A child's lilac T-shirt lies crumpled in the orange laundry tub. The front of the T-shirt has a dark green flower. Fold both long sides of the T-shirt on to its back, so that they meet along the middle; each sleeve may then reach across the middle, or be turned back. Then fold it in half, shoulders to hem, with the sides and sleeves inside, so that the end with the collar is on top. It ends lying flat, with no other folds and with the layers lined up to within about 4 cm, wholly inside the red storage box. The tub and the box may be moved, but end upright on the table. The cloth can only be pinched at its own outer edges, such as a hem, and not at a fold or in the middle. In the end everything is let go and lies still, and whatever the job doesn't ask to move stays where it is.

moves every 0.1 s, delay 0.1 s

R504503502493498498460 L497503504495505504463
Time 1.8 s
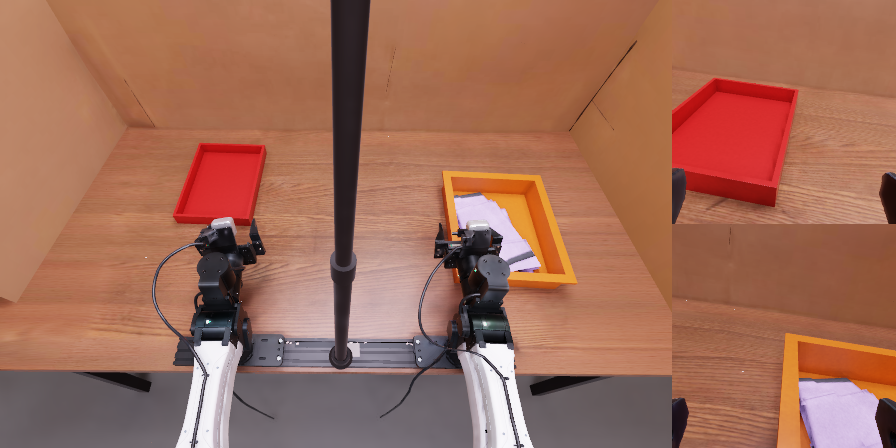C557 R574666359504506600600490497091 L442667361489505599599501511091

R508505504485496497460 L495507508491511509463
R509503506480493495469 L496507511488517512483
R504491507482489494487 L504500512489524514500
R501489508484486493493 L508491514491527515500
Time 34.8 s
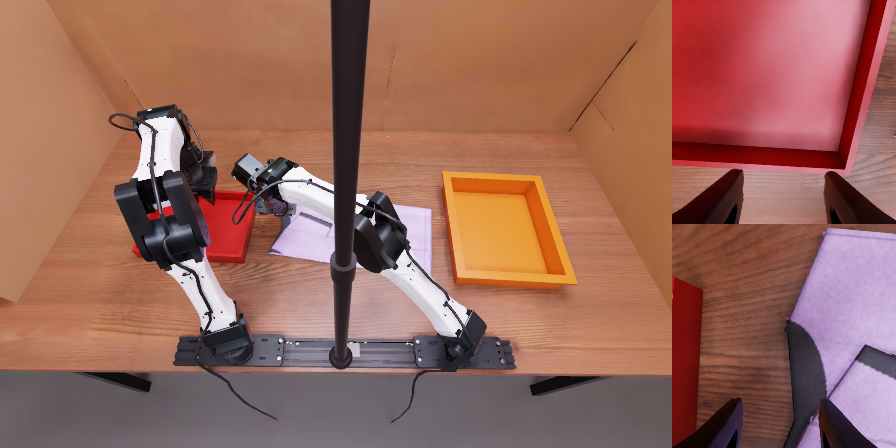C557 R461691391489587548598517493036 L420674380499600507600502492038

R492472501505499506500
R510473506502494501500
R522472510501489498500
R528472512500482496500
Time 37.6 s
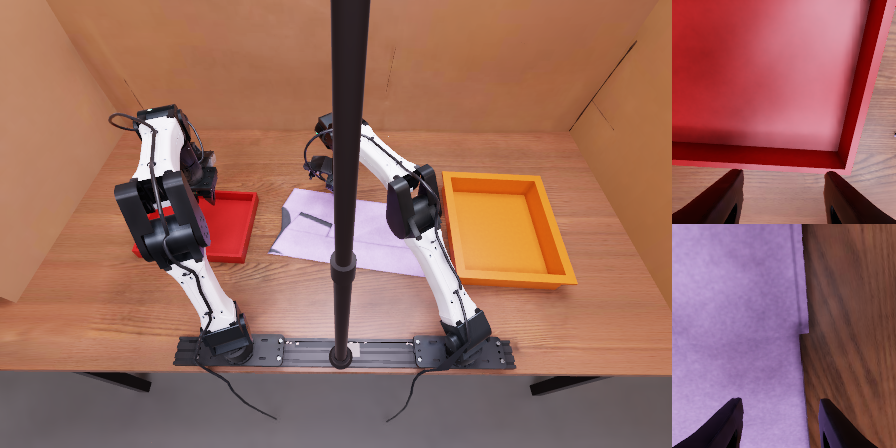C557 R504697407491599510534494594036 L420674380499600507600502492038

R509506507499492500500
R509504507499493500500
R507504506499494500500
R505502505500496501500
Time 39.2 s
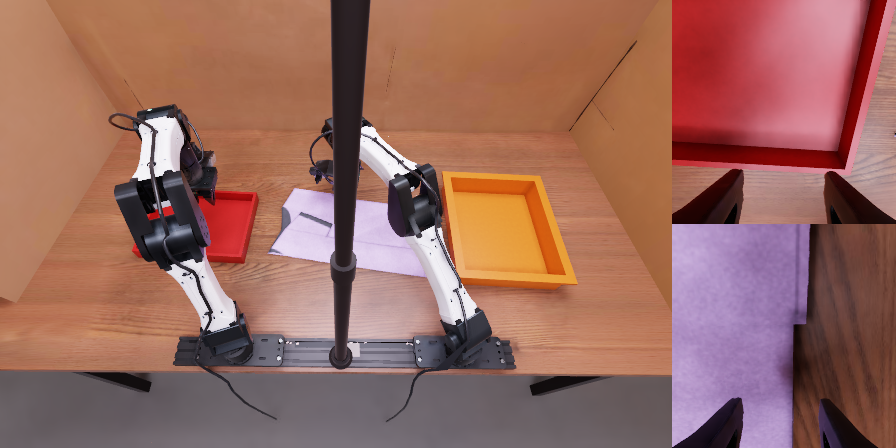C557 R507701409491599507525495597036 L420674380499600507600502492038

R501504501498500504500
R502510501497501507500
R504514500495501509500
R504510499495501508500
R500504499497500507500
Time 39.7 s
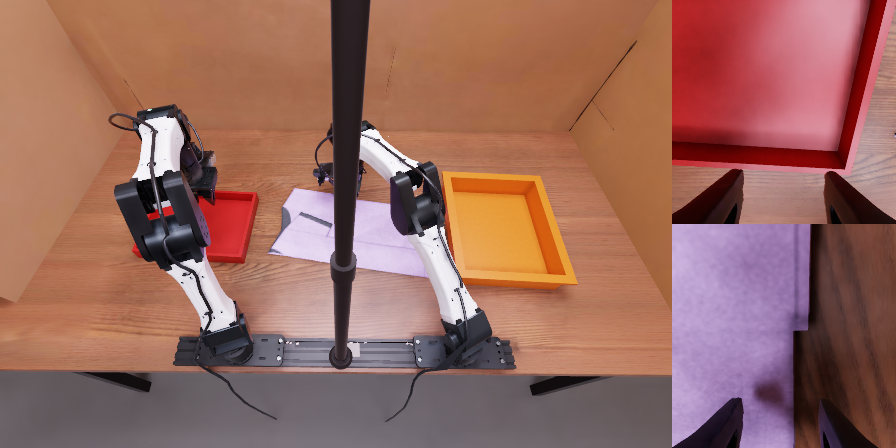C557 R508706409486599504526500596036 L420674380499600507600502492038

R497502499499499505500
R497502498499499504500
R498500500500499503500
R499500501
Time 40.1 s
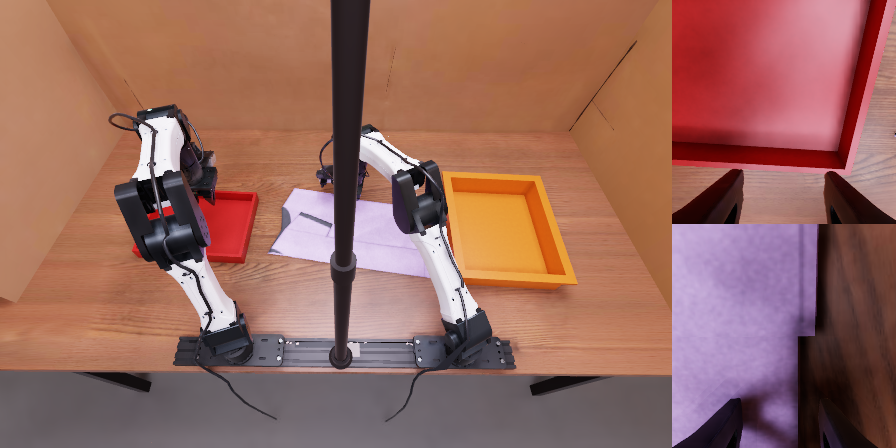C557 R508708409481598501526504596036 L420674380499600507600502492038

R500502501
R500503500
R501503500
R501503500
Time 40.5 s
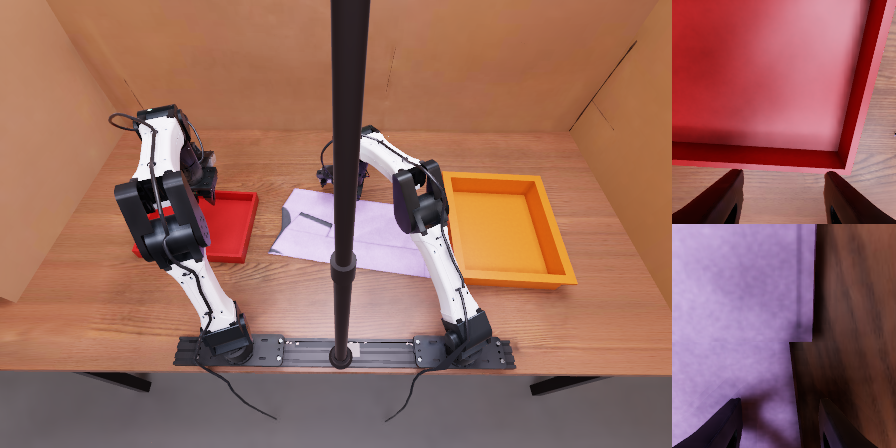C557 R508709409479598502526504597036 L420674380499600507600502492038

R501503500
R501503500
R501503500499501500464
R501503500499501500464
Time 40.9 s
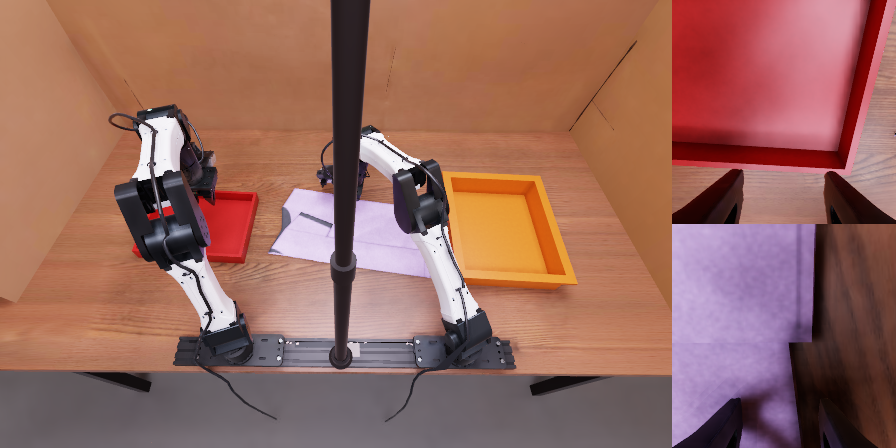C557 R508709409479598502526504597036 L420674380499600507600502492038

R501504498499500499486
R500504497499500499490
R500504498499500499490
R500503499499500500490
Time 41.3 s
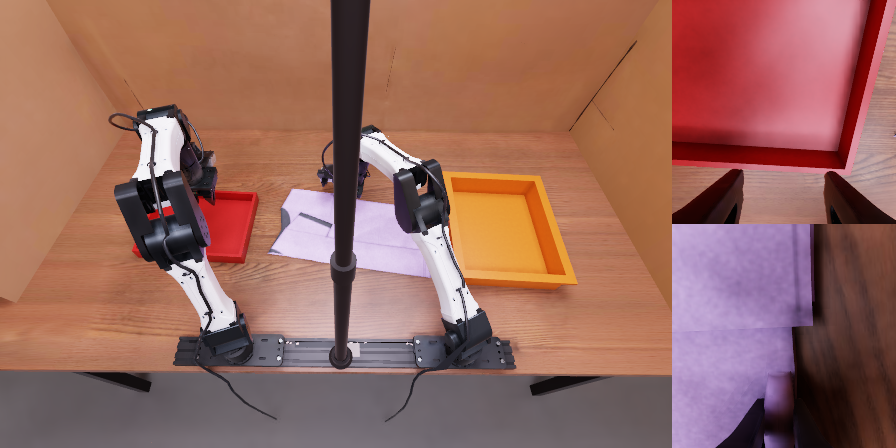C557 R508708410479598502526503597011 L420674380499600507600502492038

R500503499
R500503499
R499503499
R500503499
R500503499
R500503499
R500503499
R500502499
R500503499
R500503499
R500502499
R500502499
R500502499
R500489499
R500477499
R498462501
R494450506506500502490
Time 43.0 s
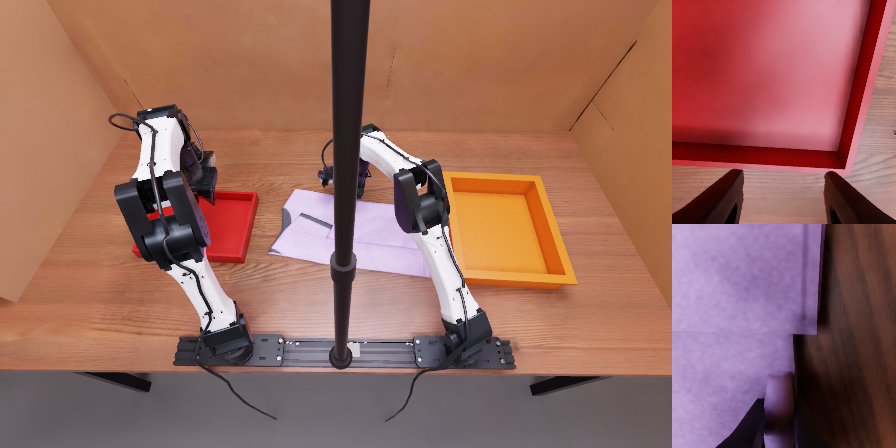C557 R509707407480598498526507596011 L420674380499600507600502492038

R493450508508500503490
R493448500509501502490
R491441493511500502490
R490435488512500502490
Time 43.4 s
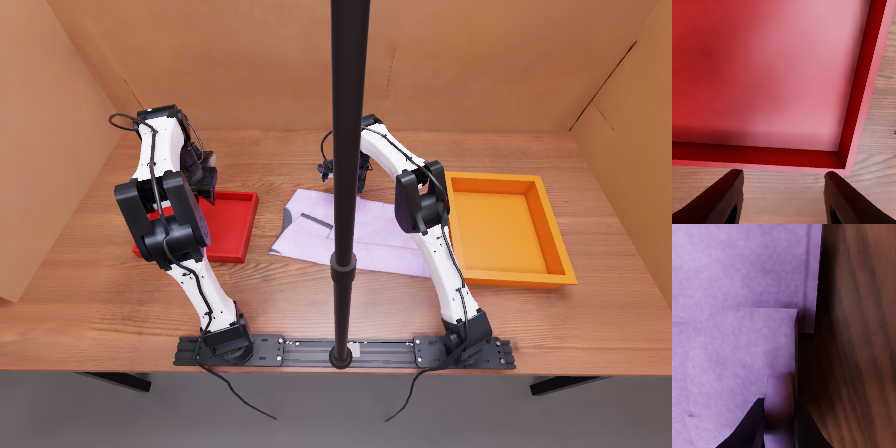C557 R509700406481598497526508596011 L420674380499600507600502492038

R491434480514500502490
R493441475514501501490
R495450475514502499490
R495457472516502499490
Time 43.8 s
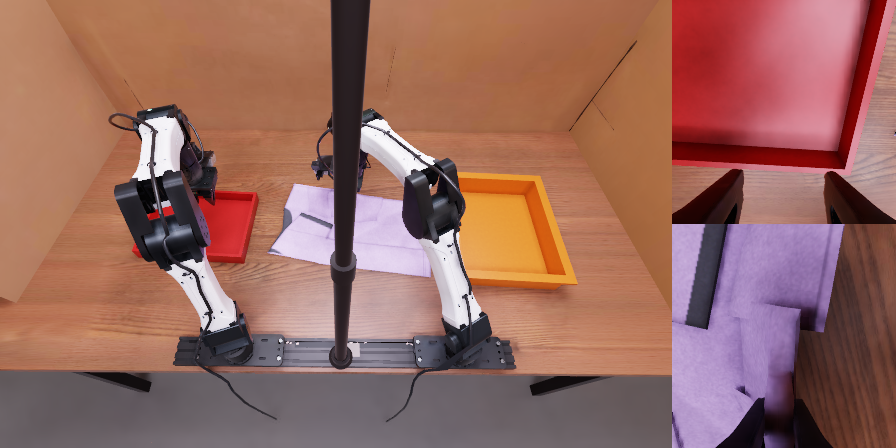C557 R506687398481598505525500597011 L420674380499600507600502492038

R496463468518502499490
R498466468517502499490
R498476470520503499490
R498488472523503499490
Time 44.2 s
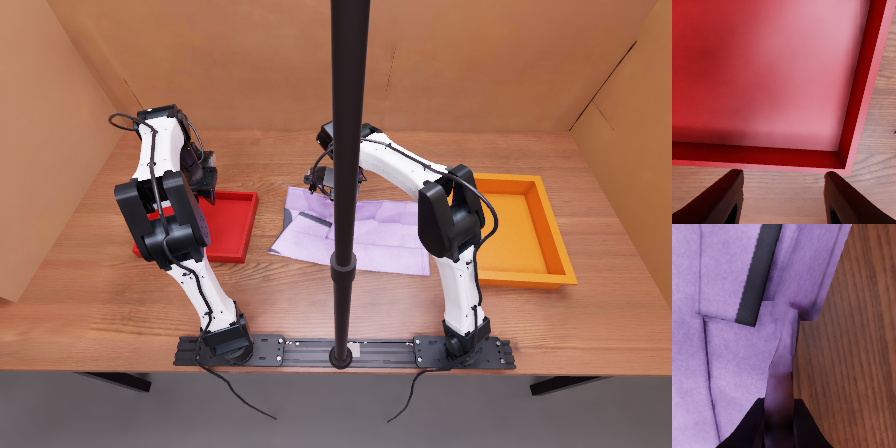C557 R503682387483597515523490597011 L420674380499600507600502492038

R502491477518504498490
R504500485519504497490
R503508495524504498490
R505502497519504498490
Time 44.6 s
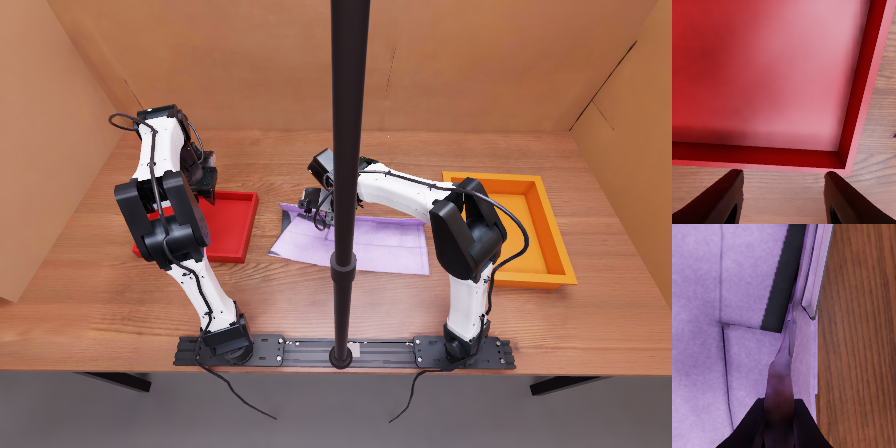C557 R501688378484593534522470593011 L420674380499600507600502492038

R508505502519504497490
R505506514523504499490
R506503511520503498490
R507494506512503497490
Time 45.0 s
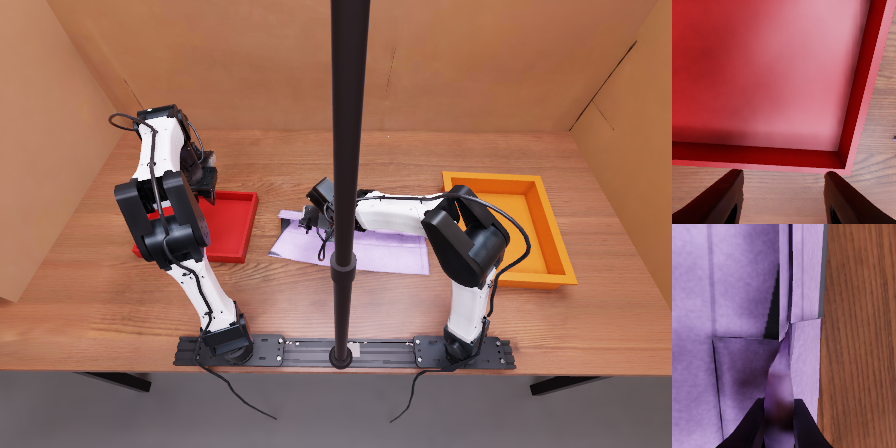C557 R501697377486586550522454586011 L420674380499600507600502492038

R506489505507502498490
R503487504505502500490
R502487504505501500490
R501487504505501500526
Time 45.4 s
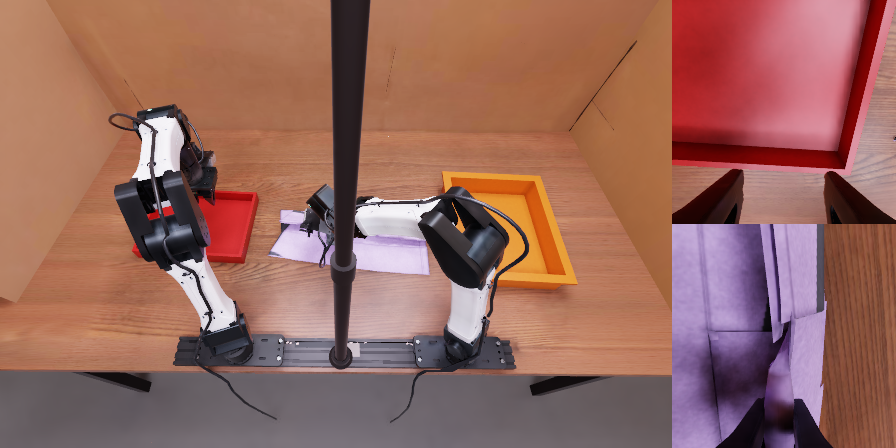C557 R502698378489584554522449583011 L420674380499600507600502492038

R501487504505501500526
R500488503504501501519
R499488503504500501500
R498490502503500502500
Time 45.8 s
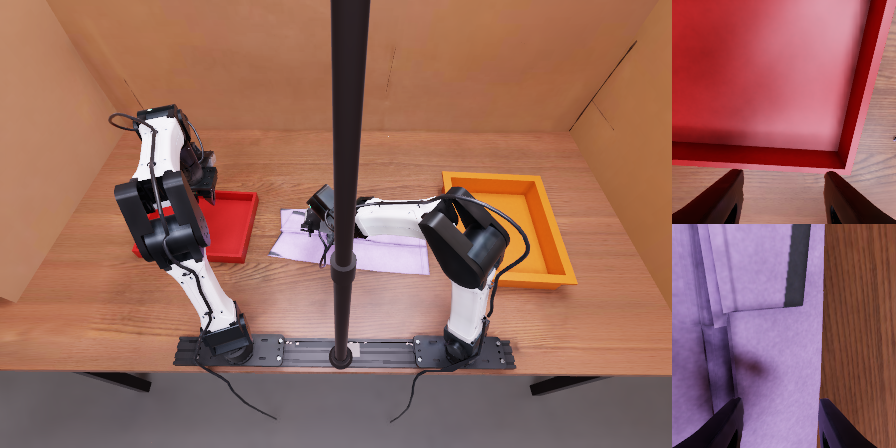C557 R503697378490583555522448582036 L420674380499600507600502492038

R498493501
R498487489
R498479478
R498474474499501501500
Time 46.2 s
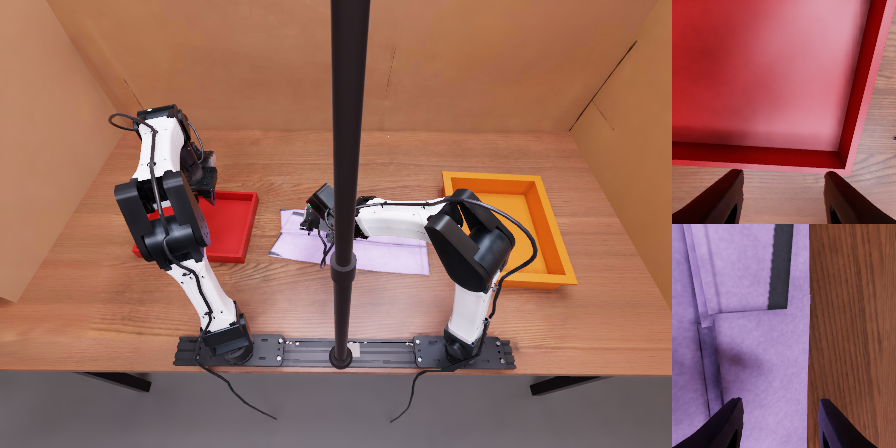C557 R502693376490582557521446582036 L420674380499600507600502492038

R513477485497506503500
R528483495495510504500
R536485499493512504500
R527493500494509504500
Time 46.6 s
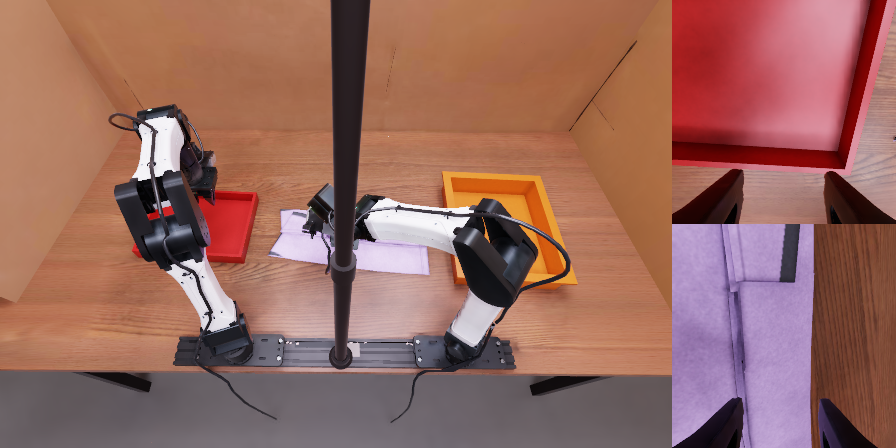C557 R507685370491583555524448582036 L420674380499600507600502492038

R527496499493509504500
R532499497490509504500
R541496497489511504500
R528496499492508505500
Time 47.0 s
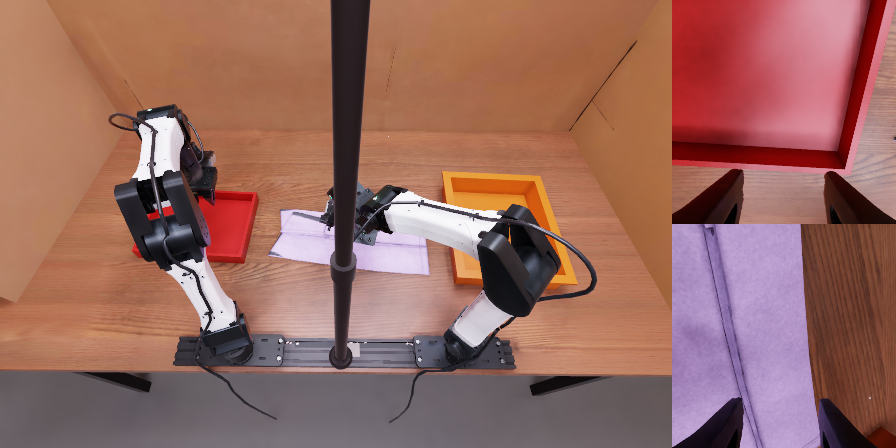C557 R517683370495586551531453583036 L420674380499600507600502492038

R526496497492508505500
R531498495490508504500
R539496496489510505500
R527496497492507505500
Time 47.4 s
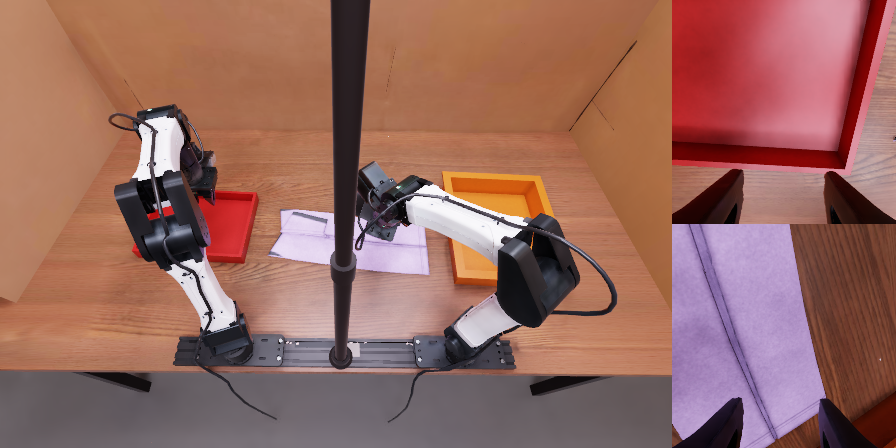C557 R530679369498590544543460581036 L420674380499600507600502492038

R526496496491506505500 L511507499500503500500
R530497495490507504500 L521513498500506500500
R536493498490509505500 L529518496499508500500
R523491501493506505500 L524512498500506500500
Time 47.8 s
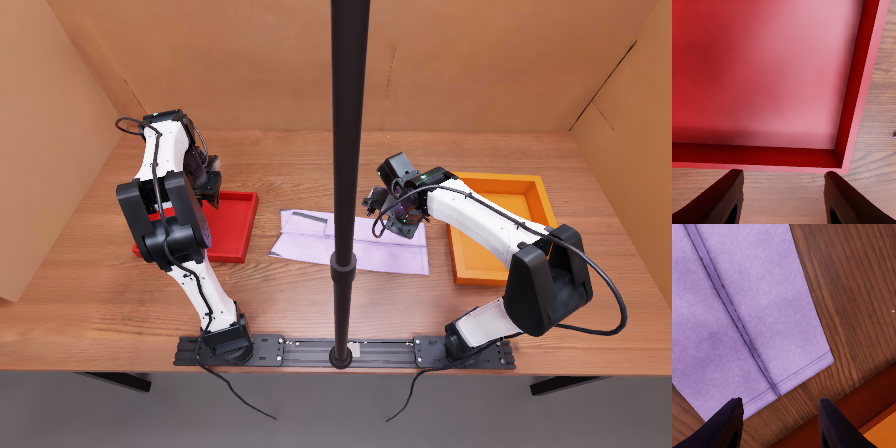C557 R543678367502593536552469579036 L423677379500600505599501488038

R521488503494505506500 L524511498501505500500
R525485504494506507500 L526513499502505500500
R533483505494508507500 L532516497501507500500
R521484506496505506500 L524512498500505500500
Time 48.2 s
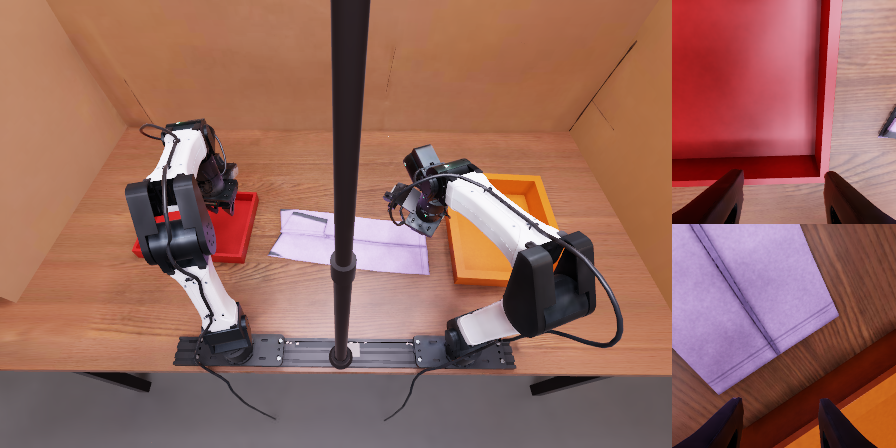C557 R555676366503596526561477576036 L432682378500600505598501480038

R521484506496504506500 L523512497500504500500
R526485505495505506500 L525514499502504501500
R534485505494507506500 L532518497501506500500
R523489506495504505500 L524513497500504500500
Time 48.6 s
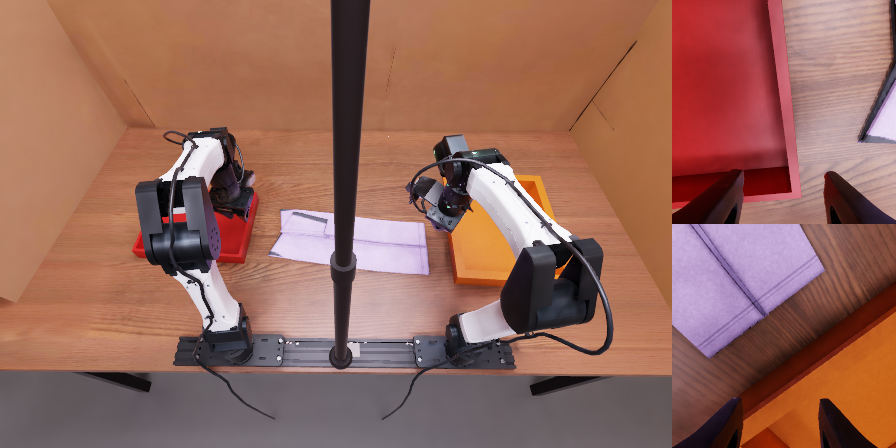C557 R566672365503598520568483571036 L440687377500600505596501472038

R523491507494504505500 L523512497500504500500
R528491506493506506500 L526514498501504500500
R534490507493508506500 L530517497501506500500
R525492507495505505500 L524513497501504500500
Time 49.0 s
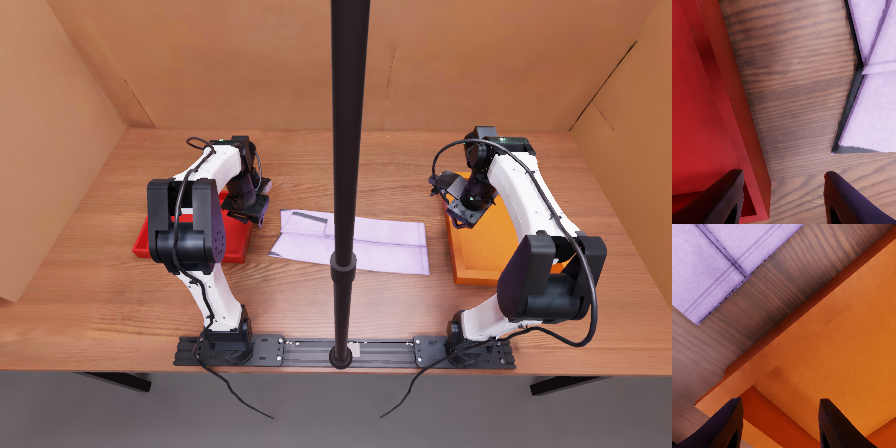C557 R577669364502599513575490566036 L449692376500600505594501465038

R520493507496503505500 L519511497500503500500
R518494507496503505500 L517511498500502500500
R518494507496504505500 L517511498500502500500
R515495507497503505500 L515511497500502500500
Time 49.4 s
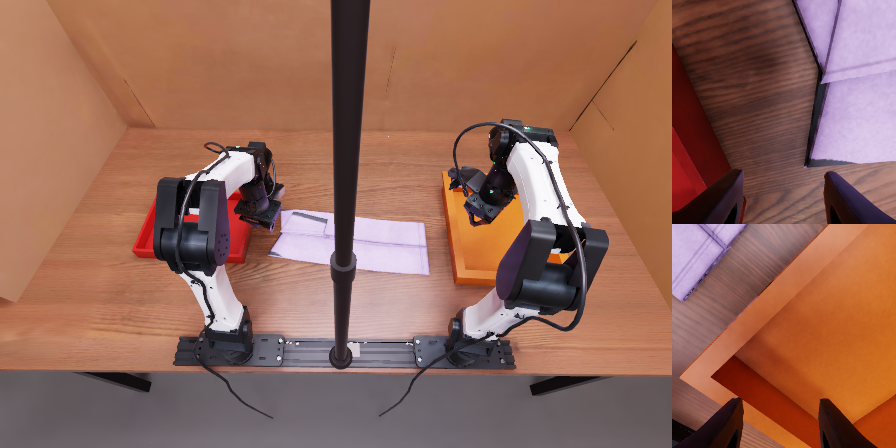C557 R584667364501600508578494562036 L454695375501600505592501460038

R512496507498503505500 L513511497
R510497507498502504500 L511510498499501500500
R508498507498502504500 L509509498
R508498507498502504500 L508509498
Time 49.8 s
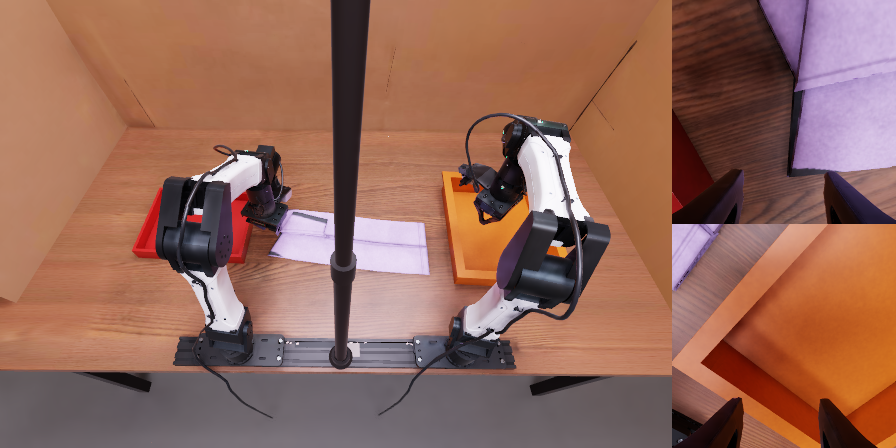C557 R590665364500600505580497559036 L459697374501600506591502458038

R508498506499503504500 L509510498498501500500
R509498506499503504500 L509511498
R506499506499502504500 L507511498
R503500507499501504500 L505511497
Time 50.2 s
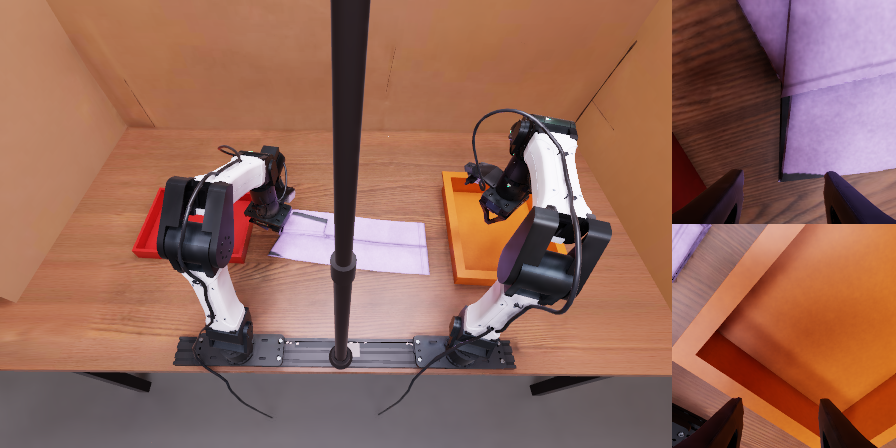C557 R592665363500600504582498558036 L460697374501600507590502456038

R501500507499501504500 L503511497
R500500507500501504500 L503510497
R500500507500501504500 L503510498
R500500506500501504500 L502510498
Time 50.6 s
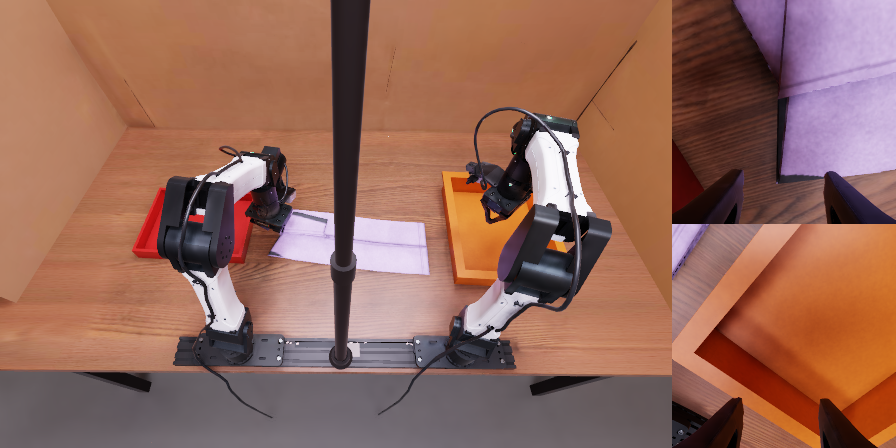C557 R593664364499600503582499558036 L461697374501600507590502456038

R500501505 L502508498
R499500503 L501504498
hold
hold
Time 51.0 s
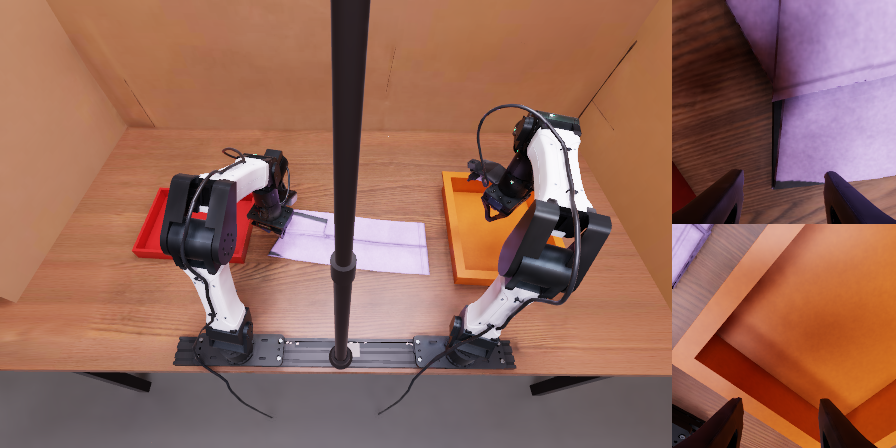C557 R593665365496600503582502557036 L461700373501600505590501457038

hold
hold
hold
L501508500506502498493
L502514500510502496493
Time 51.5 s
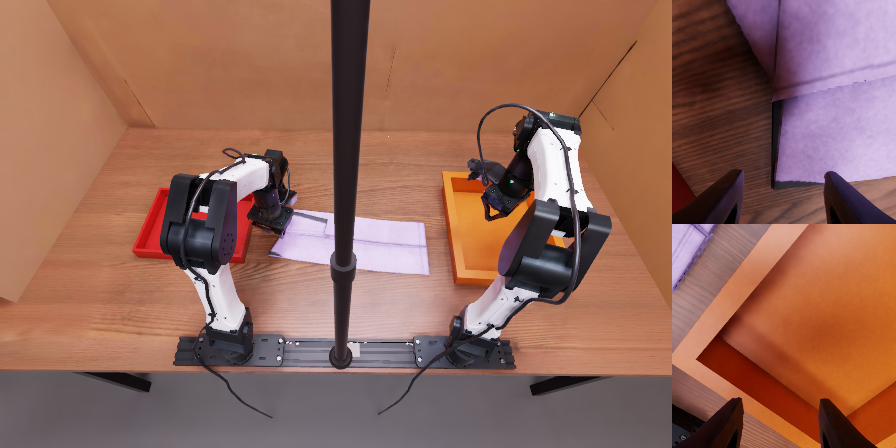C557 R593664365496600503582502557036 L461700373501600505590501457038

L501513495511503496500
L501500497509503496500
L501497500507503497500
L501498503507503497500
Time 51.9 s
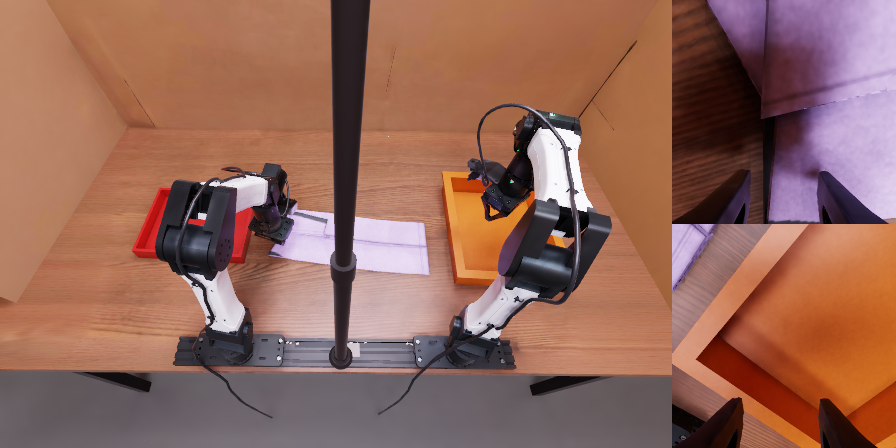C557 R593664365496600503582502557036 L462707372504599514590503456032

L500500502506503497500
L500499501505503498500
L500499501504502498500
L500502501503502498500
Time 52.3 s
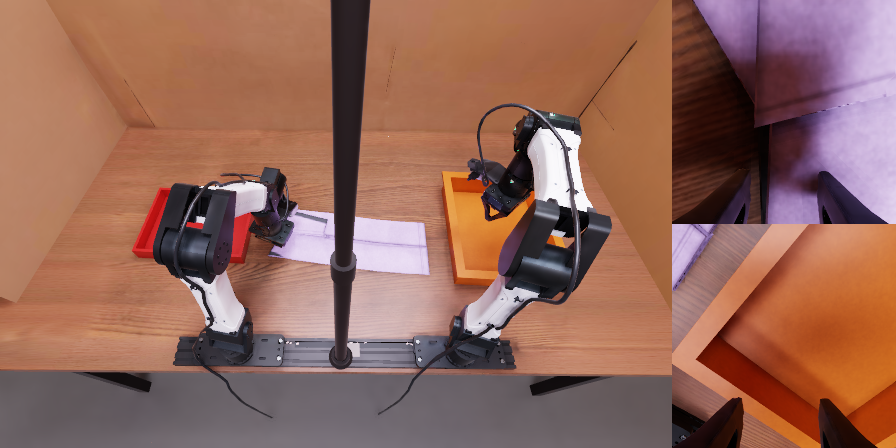C557 R593664365496600503582502557036 L462709372505598518589503455032

L500504501502502498500
L500504500
L501504500
L500504499
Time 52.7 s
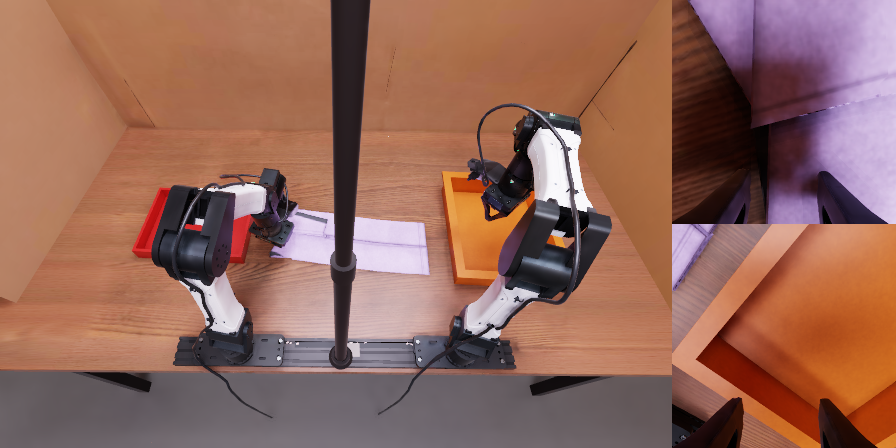C557 R593664365496600503582502557036 L462709373506598521589504454032

L500504499
L500504499500501499468
L500504499500501499468
L500505495498501499488
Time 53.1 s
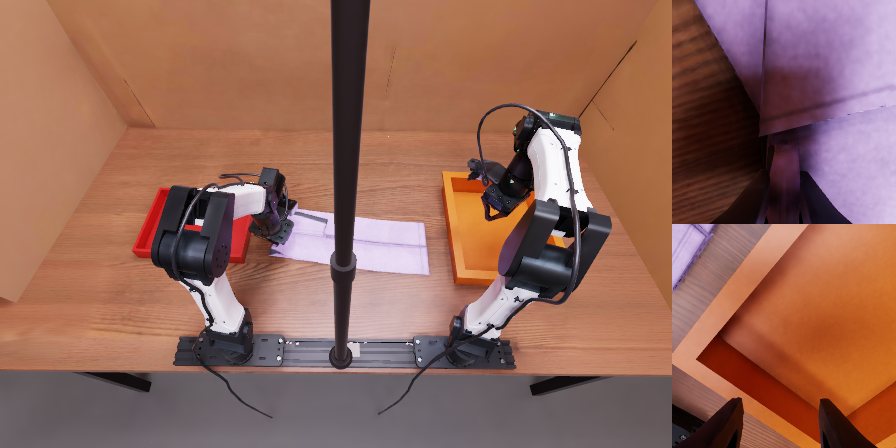C557 R593664365496600503582502557036 L462708374506597523589505455012

L500505495497501499489
L501504495497501499489
L501504495497501499490
L501504495
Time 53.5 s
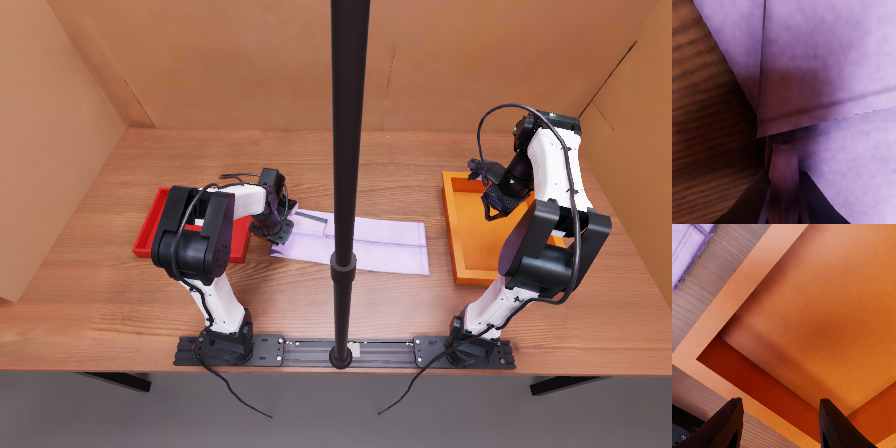C557 R593664365496600503582502557036 L462709374506597523589505454012

L501504495
L501504495
L501504495
L501504495
L501504495
L501504495
L501504495
L501504495
L501504495
L501504495
L501504495
L501489495
L502474495
L504452500
L504431513505499500490
L495418528510495500490
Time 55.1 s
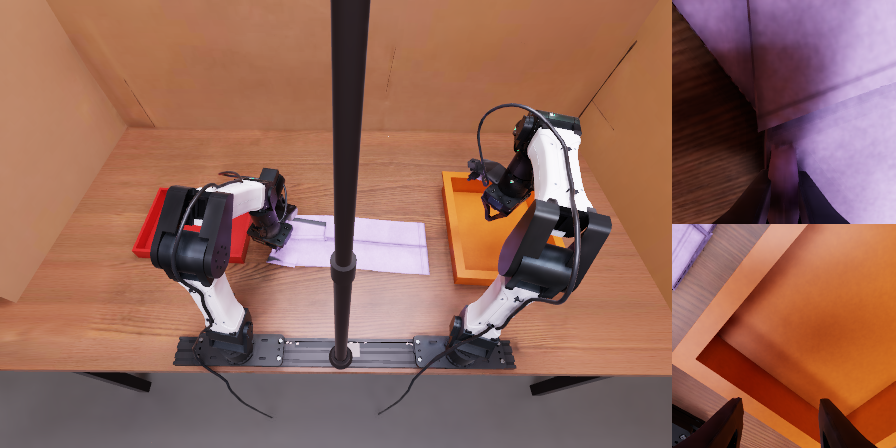C557 R593664365496600503582502557036 L462705367507599509588499453012

L495435529512496500490
L487441525509493501490
L469442520503487503490
L454435525502482504490
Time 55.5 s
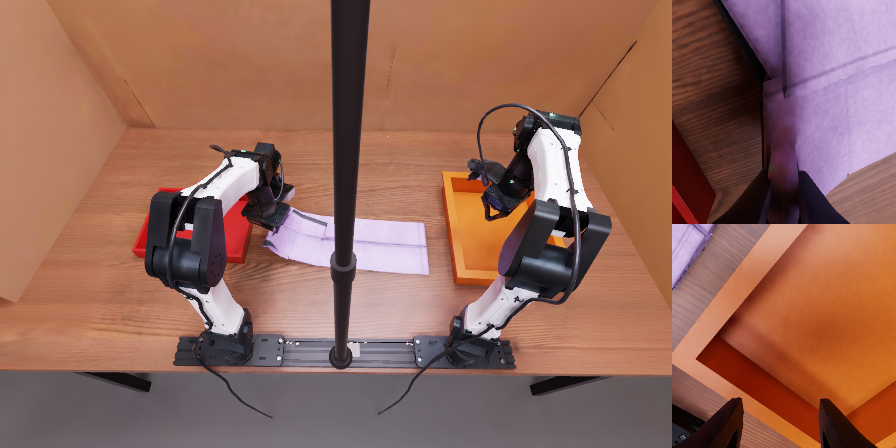C557 R593664365496600503582502557036 L461688371507599509590498456012

L445439527503481505490
L441445523502483505490
L445453519504488506490
L449460516507493507490
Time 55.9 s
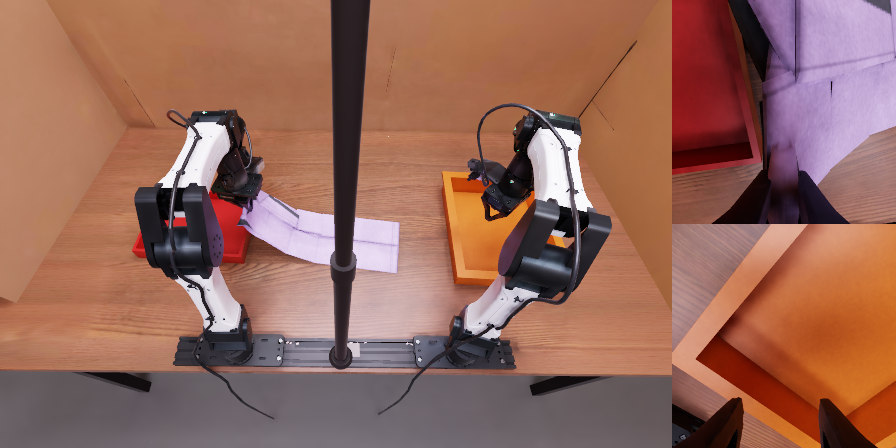C557 R593664365496600503582502557036 L446672376505600505597496474012

L453464511507496507490
L464470508506498507490
L462473507507499507490
L458473505508500508490
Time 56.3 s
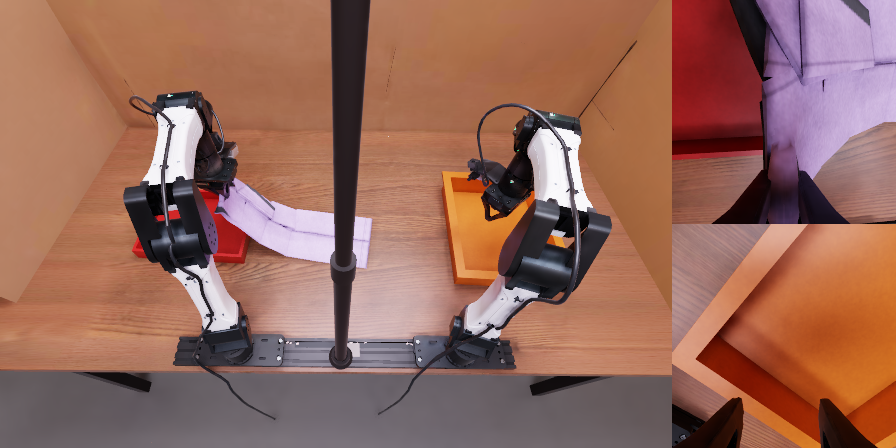C557 R593664365496600503582502557036 L434665380503600507598498480012

L450471504508500508490
L461474503507501508490
L461477503507501508490
L457478503506501509490
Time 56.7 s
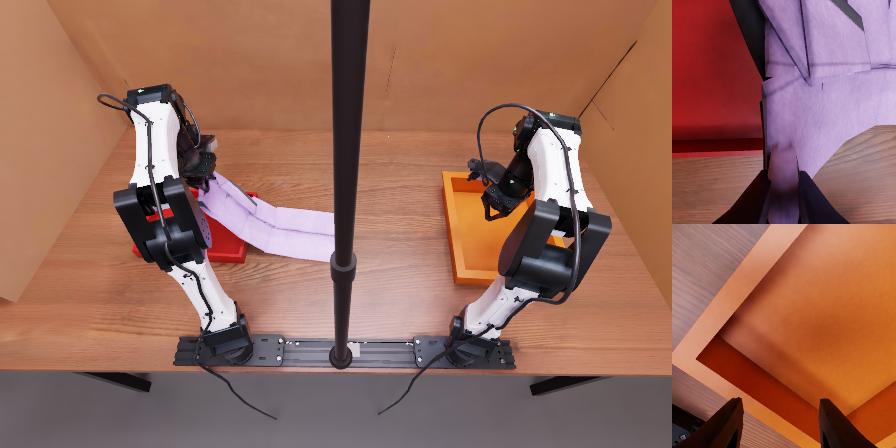C557 R593664365496600503582502557036 L423661381502599512598500482012

L449478502507500509490
L460480501505501509490
L461482500505502509490
L457483501505502510490
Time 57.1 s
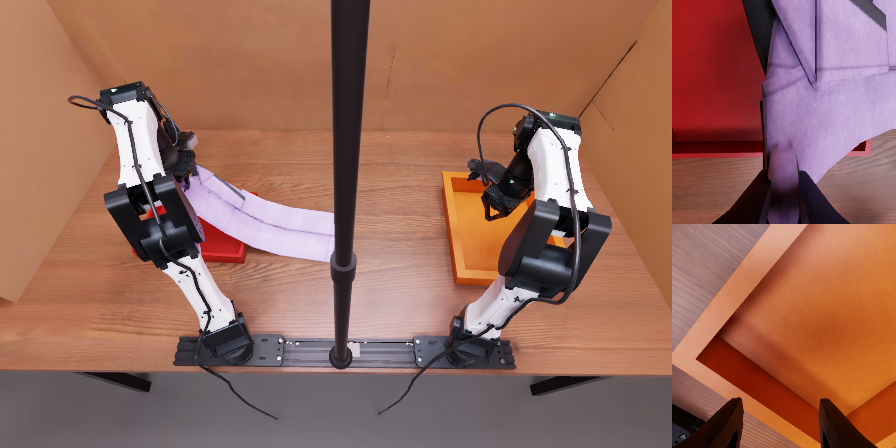C557 R593664365496600503582502557036 L411659382499599515598504482012

L448484500506500510490
L458484500505500510490
L458483501505501511490
L455482503506501511490
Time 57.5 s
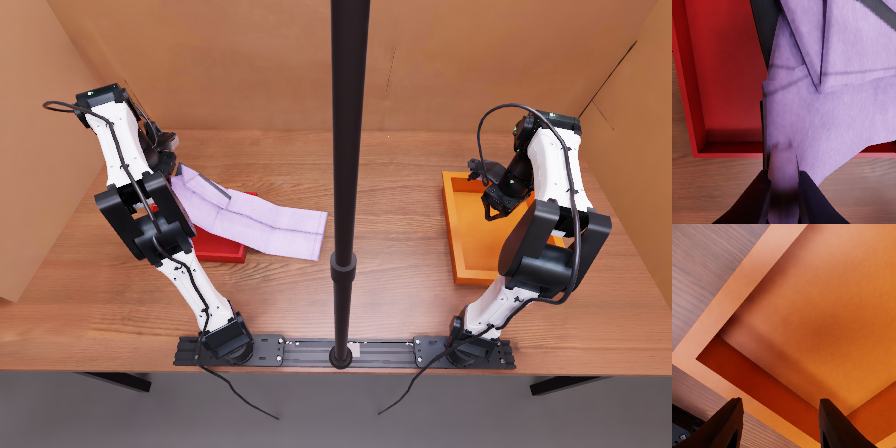C557 R593664365496600503582502557036 L401660382497599517598506482012

L446483503507500512490
L456484501505500511490
L457484500505500511490
L454482501505500512490
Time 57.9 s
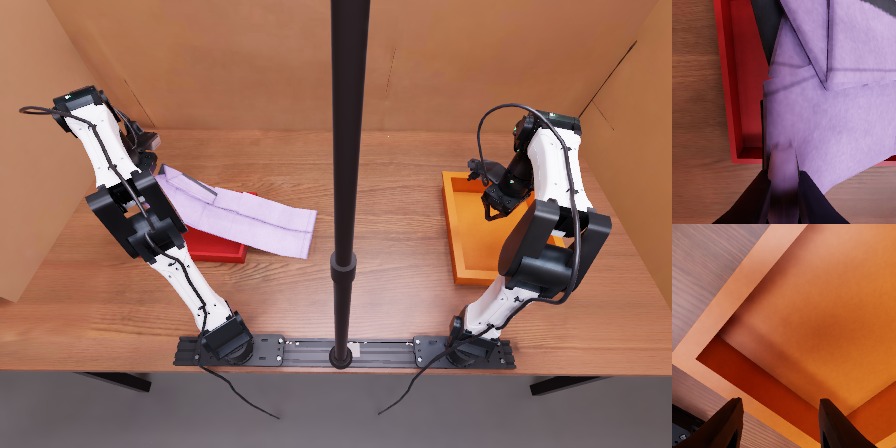C557 R593664365496600503582502557036 L389660383493598520598510482012

L446482501506500512490
L457483499505500511490
L458486499505500511490
L456485500505500512490
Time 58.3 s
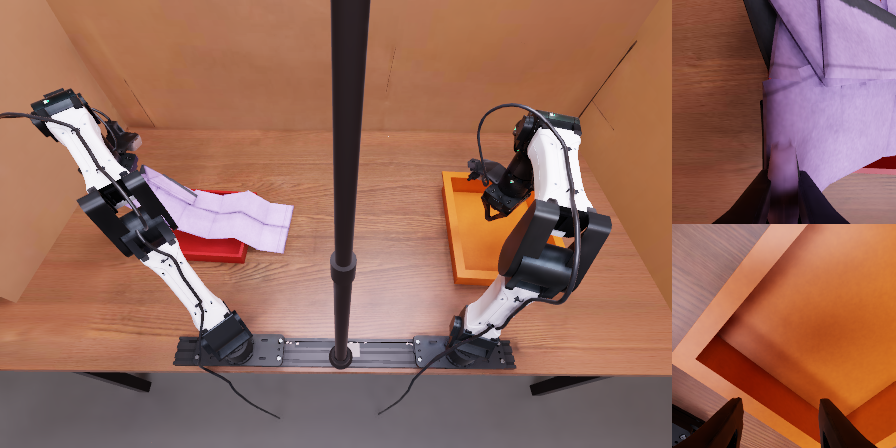C557 R593664365496600503582502557036 L376661384489597524597515482012

L448486500506500513490
L458486498504499511490
L459488498504500511490
L456489500505500513490
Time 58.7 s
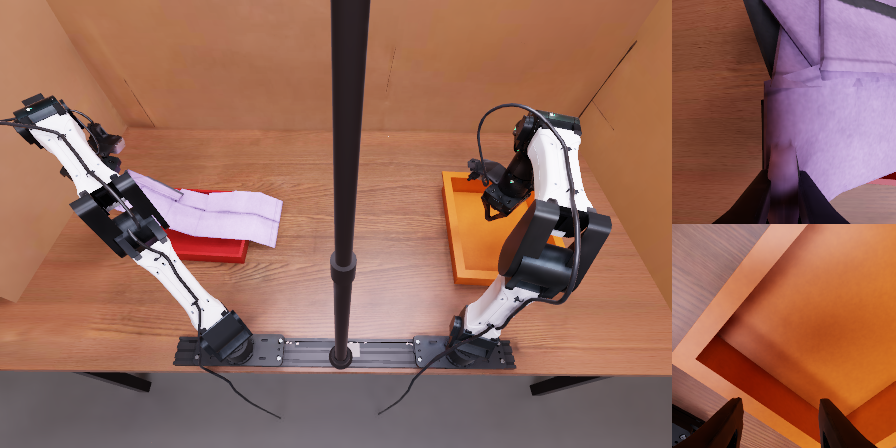C557 R593664365496600503582502557036 L364663385484595527596521483012

L452491499505500514490
L461490496504499511490
L466488497503500511490
L469486499504500511490
